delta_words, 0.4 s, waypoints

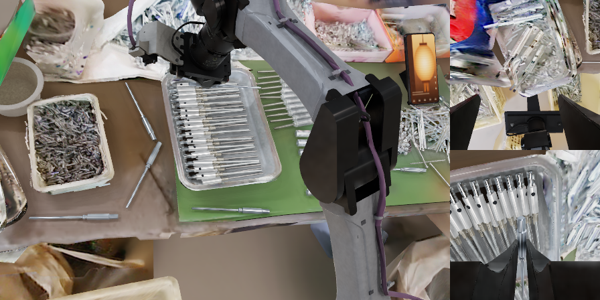R 75 632 479, -25 96 15, -5 -17 98, 9. L -369 407 248, -4 89 46, 100 0 8, 87. Camera 703, 16 87 47, 98 -18 0

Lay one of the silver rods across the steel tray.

R left 17 down 25 tipnear 2 ccw 7 close 9 L right 0
